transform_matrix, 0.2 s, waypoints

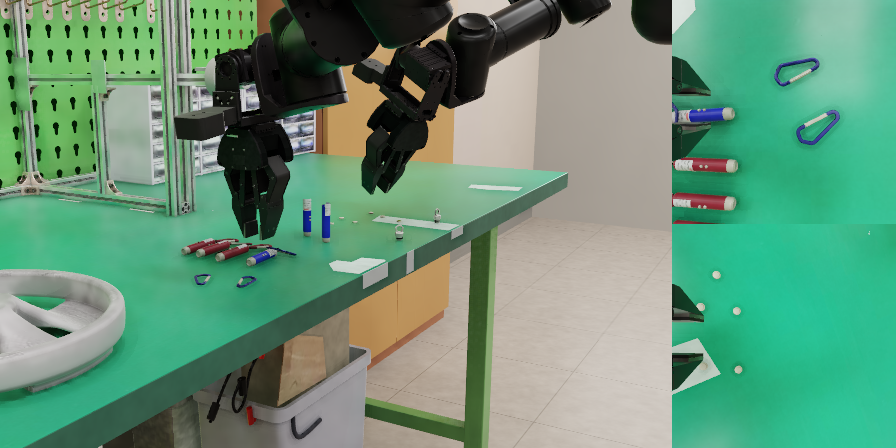R 486 -106 66, 44 -12 -89, -34 -94 -4, 26. L 490 220 51, 0 -3 -100, 100 -1 0, 22. Camera -173 1087 297, 51 -83 -22, -85 -53 0
right matrix: 0.834 -0.337 0.437 0.486 -0.319 -0.941 -0.116 -0.106 0.450 -0.043 -0.892 0.066; gripper: 0.026
left matrix: 0.007 1.000 -0.002 0.490 1.000 -0.007 -0.027 0.220 -0.027 -0.002 -1.000 0.051; gripper: 0.022

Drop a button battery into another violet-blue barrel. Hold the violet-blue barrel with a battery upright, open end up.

right matrix: 0.834 -0.337 0.437 0.486 -0.319 -0.940 -0.116 -0.106 0.451 -0.043 -0.892 0.066
left matrix: 0.110 0.994 0.006 0.472 0.994 -0.110 0.002 0.223 0.002 0.005 -1.000 0.078; gripper: 0.030
